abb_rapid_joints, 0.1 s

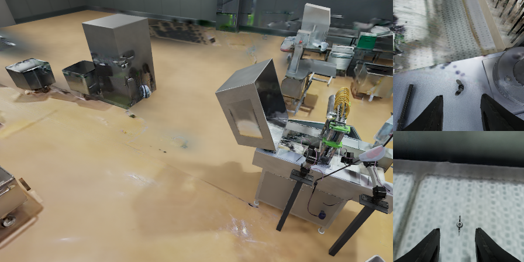R joints 23 159 101 19 12 11, 594 -85 65, 78 11 -61, 13 -99 -2, 31. L joints 1 57 14 -1 8 8, 269 288 226, 71 -13 -69, -18 -98 0, 32. Camera -1798 515 1912, 68 38 -62, 49 -87 0
T_ROB_R: MoveAbsJ [23.5,159.0,100.9,19.0,12.0,10.9], vmax, fine, tool0;
T_ROB_R: g_MoveTo 31.4;
T_ROB_L: MoveAbsJ [1.5,57.0,13.9,-1.2,8.3,8.2], vmax, fine, tool0;
T_ROB_L: g_MoveTo 31.9;

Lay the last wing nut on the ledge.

T_ROB_R: MoveAbsJ [23.7,161.0,101.6,19.4,12.4,11.0], vmax, fine, tool0;
T_ROB_R: g_MoveTo 31.9;
T_ROB_L: g_MoveTo 31.6;
